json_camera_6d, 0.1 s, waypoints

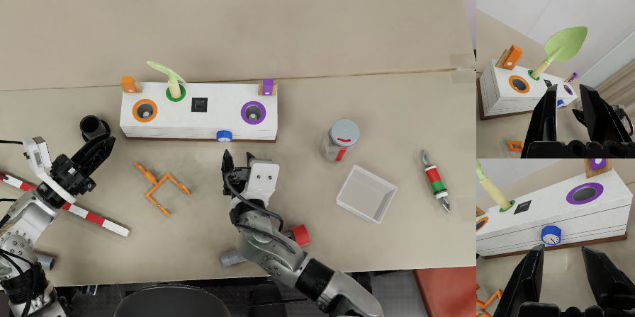R 0 -4 895, -17 -79 58, 92 8 38, 38. L -214 -30 794, 66 -72 22, 55 26 -80, 23. Camera 924, 0 -29 -96
{"right": {"position": [0.000, -0.004, 0.895], "rotation": [0.350, -0.603, -0.717, 0.922, 0.084, 0.379], "gripper": 0.038}, "left": {"position": [-0.214, -0.030, 0.794], "rotation": [-0.519, -0.644, -0.562, 0.547, 0.255, -0.797], "gripper": 0.023}}

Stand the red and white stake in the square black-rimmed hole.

{"right": {"position": [0.032, -0.003, 0.890], "rotation": [0.369, -0.644, -0.670, 0.877, 0.002, 0.481], "gripper": 0.039}, "left": {"position": [-0.258, -0.058, 0.819], "rotation": [-0.537, -0.578, -0.615, 0.715, 0.075, -0.695], "gripper": 0.029}}
